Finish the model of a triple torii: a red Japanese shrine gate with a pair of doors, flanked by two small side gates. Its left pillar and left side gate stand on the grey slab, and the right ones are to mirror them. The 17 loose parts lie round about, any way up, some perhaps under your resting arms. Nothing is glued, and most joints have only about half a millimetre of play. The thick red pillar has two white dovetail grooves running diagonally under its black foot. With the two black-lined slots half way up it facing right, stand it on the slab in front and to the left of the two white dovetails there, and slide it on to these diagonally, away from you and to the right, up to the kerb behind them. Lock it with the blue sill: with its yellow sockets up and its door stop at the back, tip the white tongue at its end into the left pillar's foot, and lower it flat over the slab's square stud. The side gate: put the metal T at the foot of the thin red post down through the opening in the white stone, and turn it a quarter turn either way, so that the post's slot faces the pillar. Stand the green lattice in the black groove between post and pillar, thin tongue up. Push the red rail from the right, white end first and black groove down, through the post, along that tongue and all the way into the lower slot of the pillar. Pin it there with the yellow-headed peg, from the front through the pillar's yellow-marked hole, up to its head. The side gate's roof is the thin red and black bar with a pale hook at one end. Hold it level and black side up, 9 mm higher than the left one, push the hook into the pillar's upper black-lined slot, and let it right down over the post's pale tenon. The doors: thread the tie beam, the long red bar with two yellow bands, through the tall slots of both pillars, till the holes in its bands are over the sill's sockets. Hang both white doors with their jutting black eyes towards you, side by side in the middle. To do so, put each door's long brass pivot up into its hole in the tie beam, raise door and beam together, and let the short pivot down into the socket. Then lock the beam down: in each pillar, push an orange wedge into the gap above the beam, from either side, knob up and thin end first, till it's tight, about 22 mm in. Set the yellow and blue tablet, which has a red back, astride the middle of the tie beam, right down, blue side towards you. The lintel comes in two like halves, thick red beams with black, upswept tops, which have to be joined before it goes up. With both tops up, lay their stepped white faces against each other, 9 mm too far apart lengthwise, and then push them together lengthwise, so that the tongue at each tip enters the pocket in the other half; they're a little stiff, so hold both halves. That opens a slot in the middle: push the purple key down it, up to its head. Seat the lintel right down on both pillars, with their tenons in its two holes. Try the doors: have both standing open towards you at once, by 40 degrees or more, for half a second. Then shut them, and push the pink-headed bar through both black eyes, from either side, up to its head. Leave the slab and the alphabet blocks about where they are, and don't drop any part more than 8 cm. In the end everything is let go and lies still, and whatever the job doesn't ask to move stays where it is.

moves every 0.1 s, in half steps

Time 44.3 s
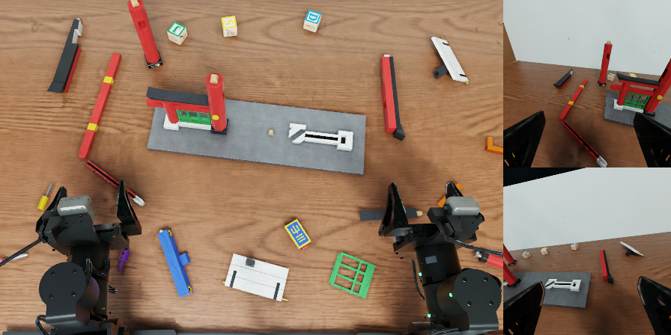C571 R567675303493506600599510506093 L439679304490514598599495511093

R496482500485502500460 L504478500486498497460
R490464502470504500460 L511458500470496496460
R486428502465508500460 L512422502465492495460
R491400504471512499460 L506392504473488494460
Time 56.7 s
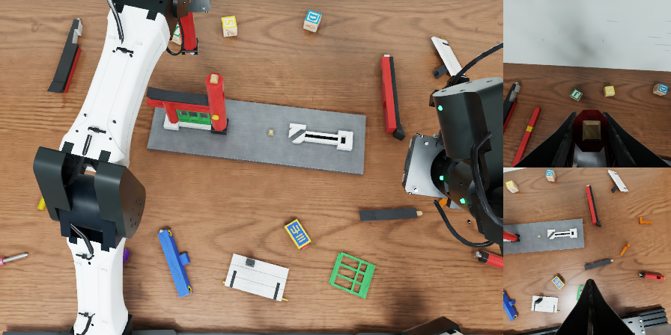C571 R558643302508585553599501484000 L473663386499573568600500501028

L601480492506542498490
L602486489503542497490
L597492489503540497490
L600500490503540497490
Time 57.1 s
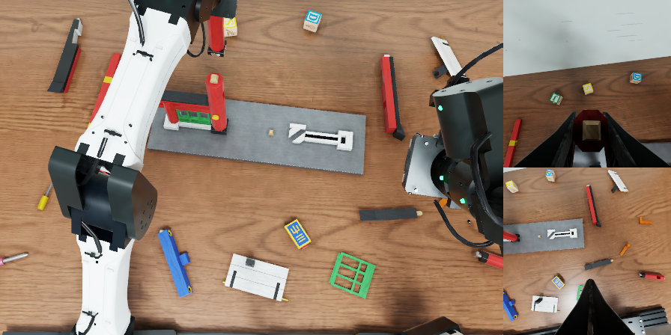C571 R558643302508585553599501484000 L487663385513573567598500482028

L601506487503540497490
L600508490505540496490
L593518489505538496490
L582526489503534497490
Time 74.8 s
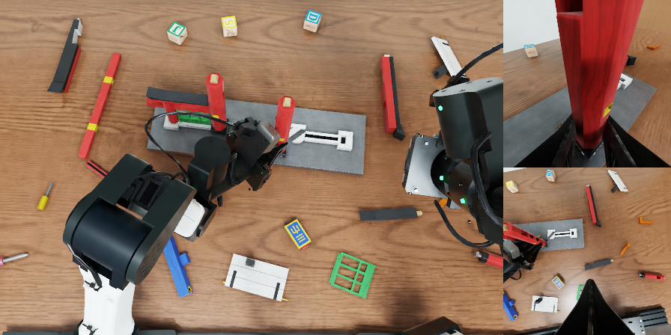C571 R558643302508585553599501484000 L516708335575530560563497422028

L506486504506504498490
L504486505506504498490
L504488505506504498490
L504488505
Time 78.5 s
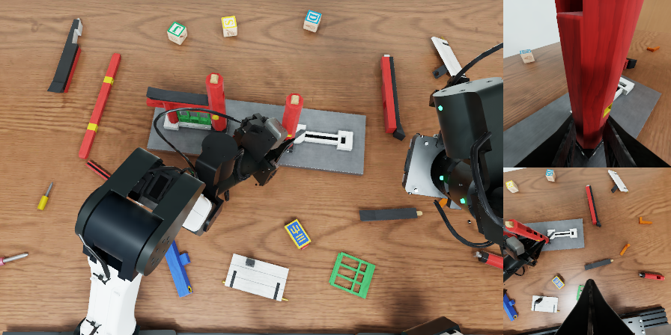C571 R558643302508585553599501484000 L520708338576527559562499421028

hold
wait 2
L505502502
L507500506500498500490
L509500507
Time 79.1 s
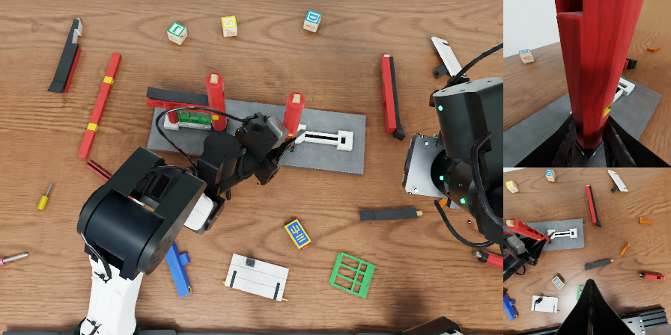C571 R558643302508585553599501484000 L520708339576527559562499421028

L510500509
L513502510
L514500512
L514500512
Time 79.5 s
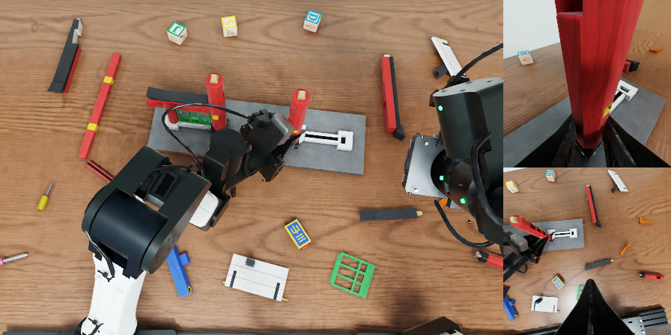C571 R558643302508585553599501484000 L523708340575527560562499422028

L514500512
L513500510
L513500510
L508500508
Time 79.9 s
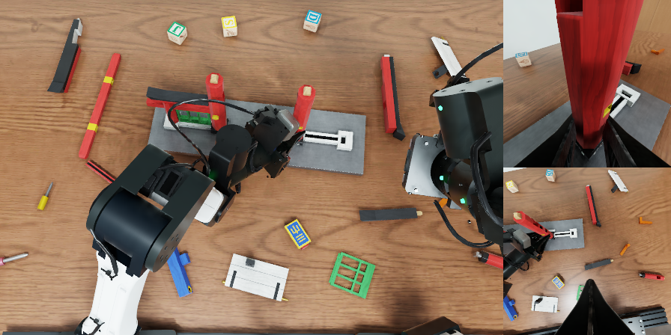C571 R558643302508585553599501484000 L525708342575528560562499422028

L509500507
L510500509
L508500508
L506500504
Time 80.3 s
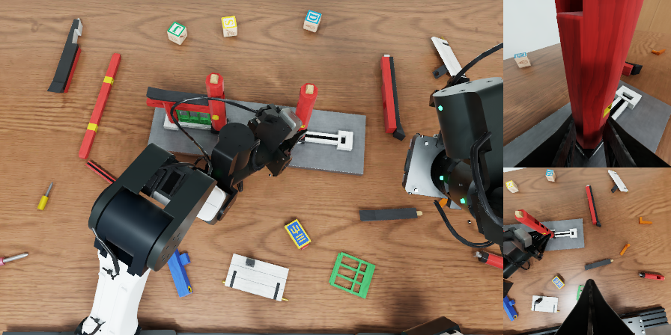C571 R558643302508585553599501484000 L526708343575528560562499422028

L506500504
L506500504
L506500504
L506500504
L506500504
L506500504
L504500505
L506500504
L506500504
L506500504
L506500504
L506500504
L502500504
L498498501
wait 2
L500500500500500500516
L500498500500500500516
L498500501500500500511
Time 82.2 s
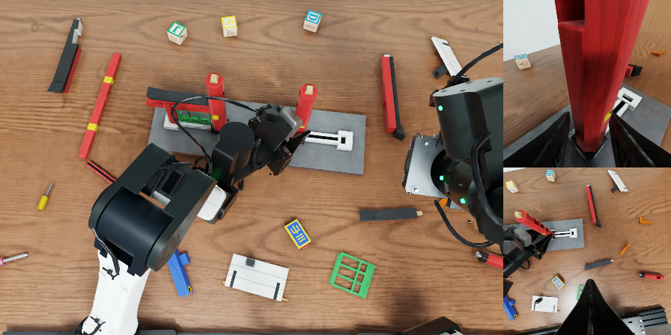C571 R558643302508585553599501484000 L526707343575527560562499422042

L497504497
L497504497
L497504497
L497504497
L497504497
L497504497
L497504497
L497504497
L498504496
L498504496
L498504496
L498502496
L499502498
hold
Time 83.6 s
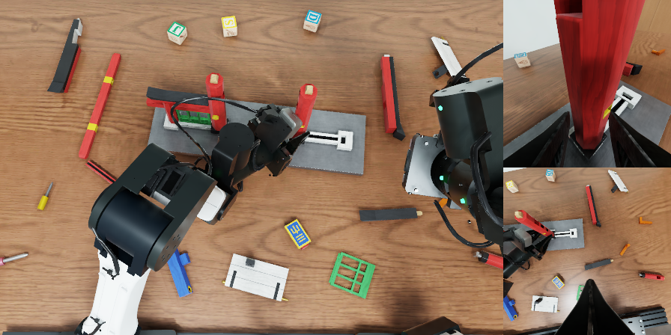C571 R558643302508585553599501484000 L526708343575528560562499422042

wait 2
L491496495
L480494489
L476488484
L475474487504500498500
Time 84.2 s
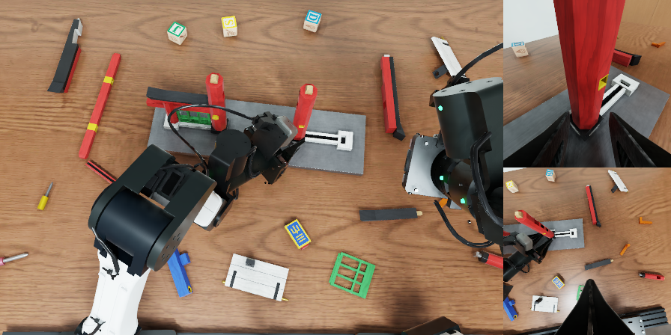C571 R558643302508585553599501484000 L523712339574532559563498422042

L472460486506500499500
L472450481507502501500
L464454467502506510500
L455462456497510519500
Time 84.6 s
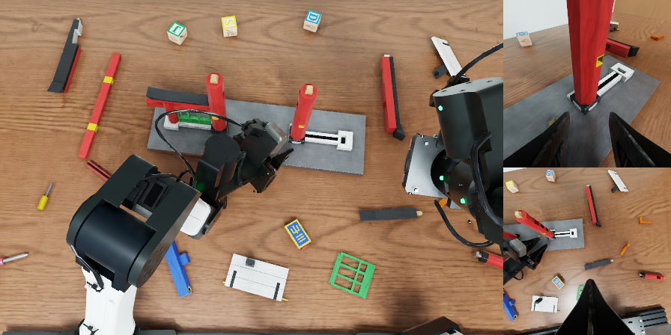C571 R558643302508585553599501484000 L517712334572540557563496423042

L449462448496512526500
L450460445497516528500
L469458463504514520500
L469462463504516520500
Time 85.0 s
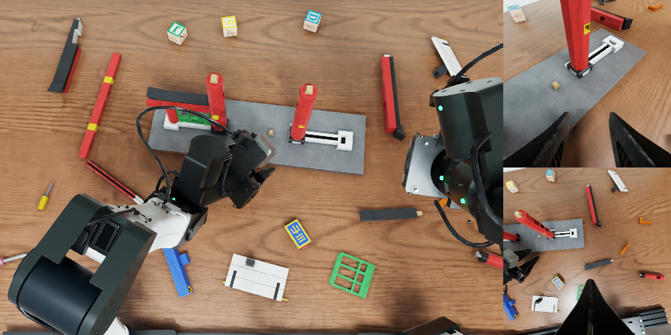C571 R558643302508585553599501484000 L508711324566557549560498420042

L460476452498516525500
L466474462502514519500
L466466467504514520500
L459476455496514526500
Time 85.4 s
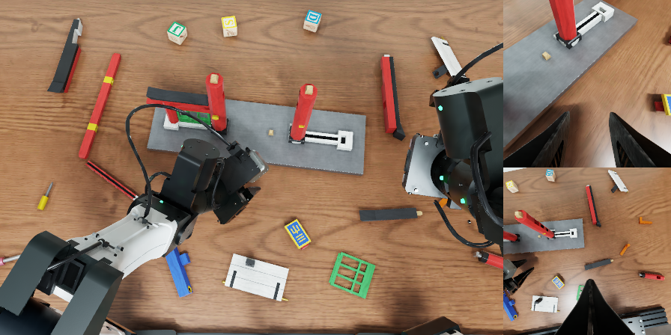C571 R558643302508585553599501484000 L501712313559571538556498417042

L467474468502512521500
L467466479507512521500
L456476469498512527500
L466472482503510523500
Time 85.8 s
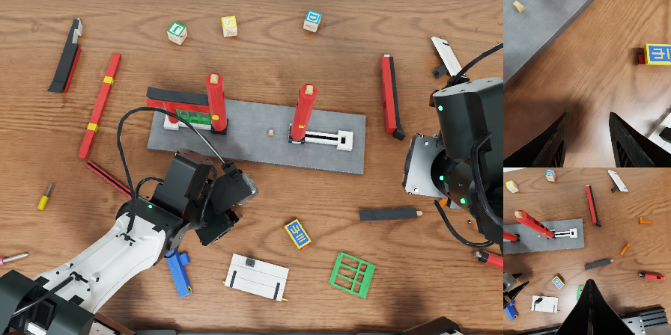C571 R558643302508585553599501484000 L493714302548584526551497414042

L470460491509512520500
L466462482504514524500
L473464488506512519500
L471466488507512521500
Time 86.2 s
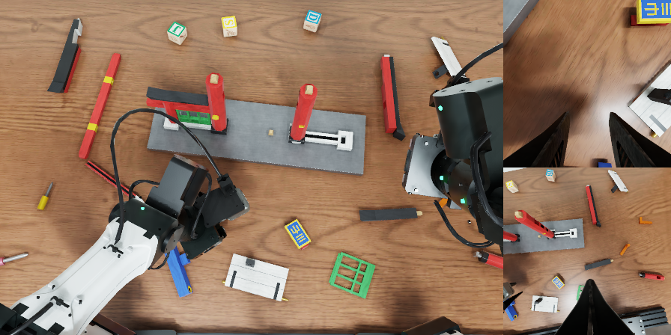C571 R558643302508585553599501484000 L486713294537591517548497412042

L465468478500514526500
L471470484503512523500
L476470491506512519500
L476472489503512518500
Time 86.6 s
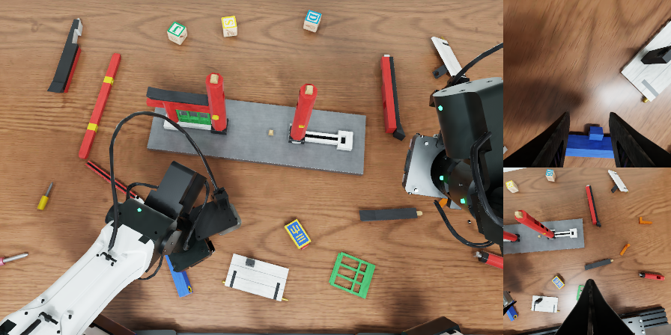C571 R558643302508585553599501484000 L478713287523597508545497411043

L477474486503512518500
L485474496506512513500
L489472500507510510500
L491474504506508508500
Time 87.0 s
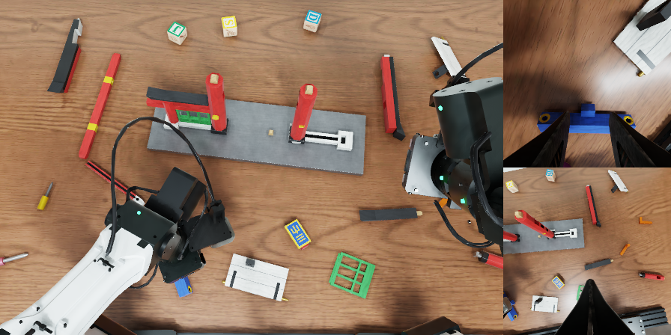C571 R558643302508585553599501484000 L474713281513599502542496409043

L494474507508508508500
L497476508509508505500
L499476509508508503500
L499476507508506503500
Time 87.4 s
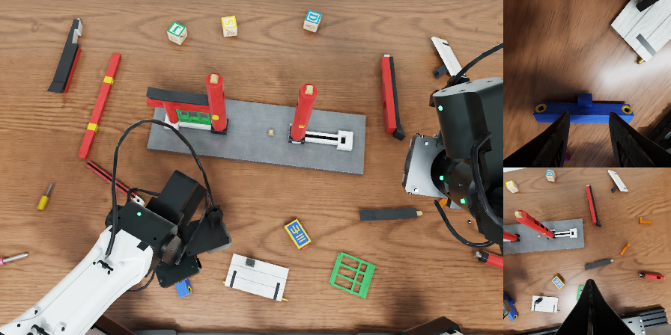C571 R558643302508585553599501484000 L471713279508600500540497409043

L499478507506506504500
L502478510507506501500
L506478515508506499500
L509478516510506498500
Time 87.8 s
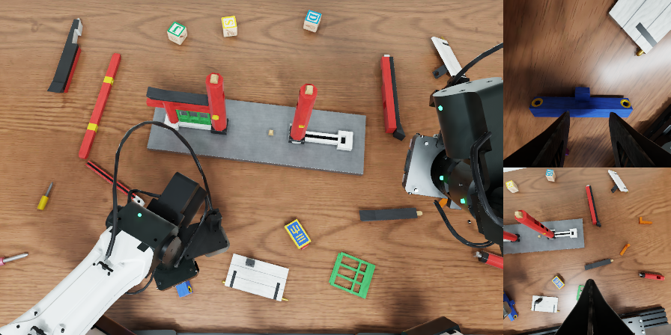C571 R558643302508585553599501484000 L470713278505600499540497408043

L510478518509506496500
L510478518509504496500
L510478518509504496500
L508482514507504497500
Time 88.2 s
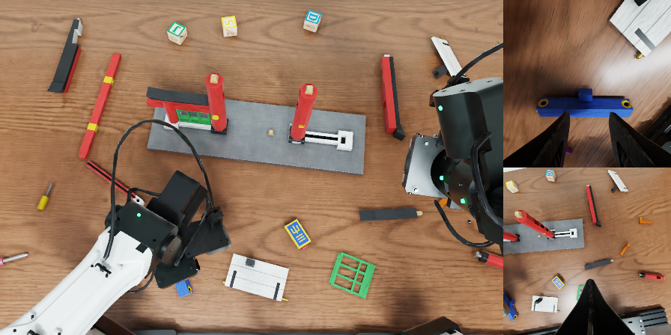C571 R558643302508585553599501484000 L471711279507600502539499408043

L506488508
L502496504
hold
hold
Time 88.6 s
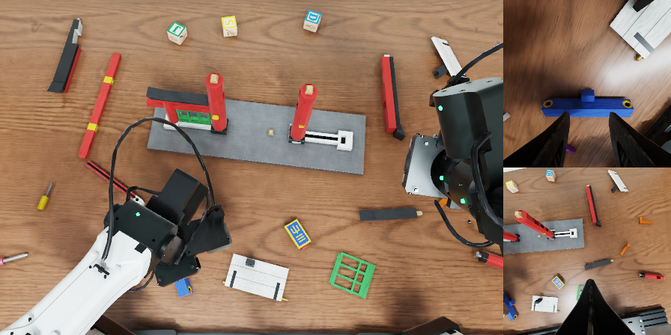C571 R558643302508585553599501484000 L471710280507600503537500407043

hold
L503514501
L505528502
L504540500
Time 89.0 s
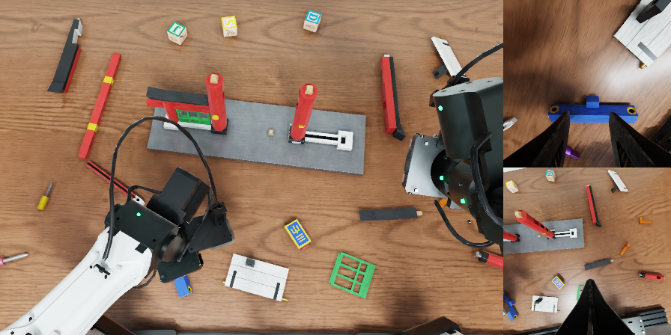C571 R558643302508585553599501484000 L473710283509599507537503407043

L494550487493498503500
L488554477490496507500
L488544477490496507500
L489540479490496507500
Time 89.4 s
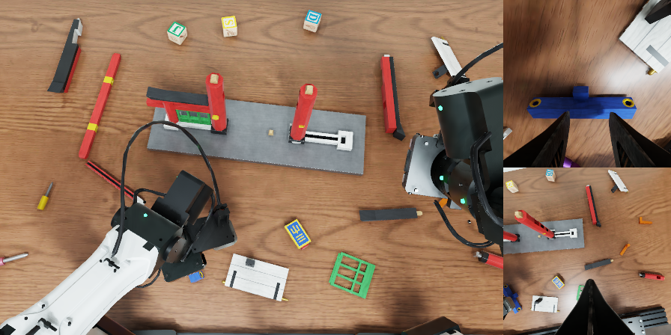C571 R558643302508585553599501484000 L474714283509599507536503407043

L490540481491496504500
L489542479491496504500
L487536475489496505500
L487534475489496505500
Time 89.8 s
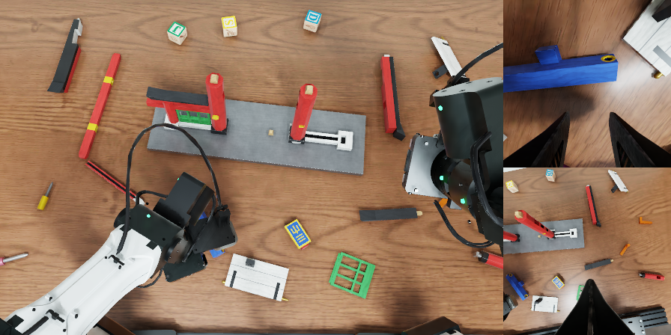C571 R558643302508585553599501484000 L474717284509599507536503407043

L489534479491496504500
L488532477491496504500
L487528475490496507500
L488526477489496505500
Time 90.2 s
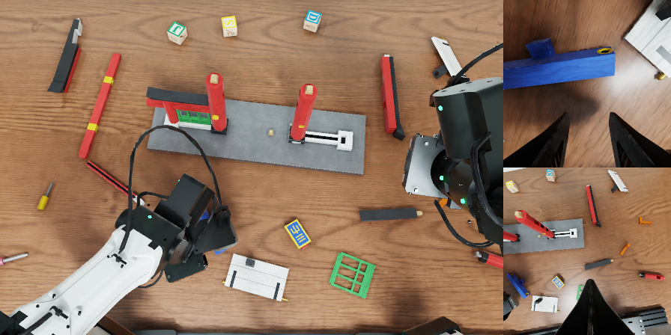C571 R558643302508585553599501484000 L474718283509599507536503407043

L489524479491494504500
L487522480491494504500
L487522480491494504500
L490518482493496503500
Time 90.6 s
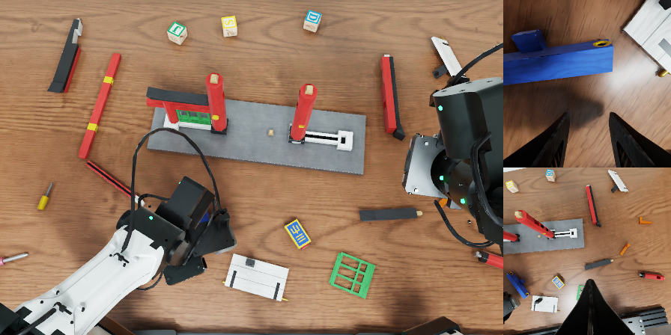C571 R558643302508585553599501484000 L473720282508600505537501407043

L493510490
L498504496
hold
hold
